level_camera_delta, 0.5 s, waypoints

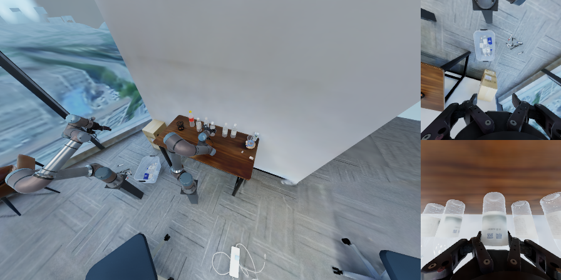R 24 1003 1043, 37 39 84, -92 0 40, 60. L -1076 863 875, 4 88 48, -100 1 6, 87. Camera 1125, 0 76 65, 100 0 0

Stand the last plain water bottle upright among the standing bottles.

R500508500499500500460 L500500500500500500501
